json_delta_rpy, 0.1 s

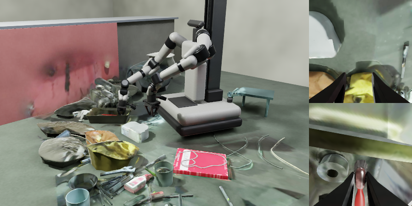R 491 -232 50, 14 -6 -99, 30 95 -1, 17. L 385 203 219, -1 0 -100, -34 94 0, 35. Camera 896 1711 876, -31 -89 -34, -94 33 0

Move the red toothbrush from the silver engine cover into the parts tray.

{"right": {"position": {"x": 0.0, "y": -0.8, "z": -5.3}, "grip": 0.00}, "left": {"grip": 0.40}}
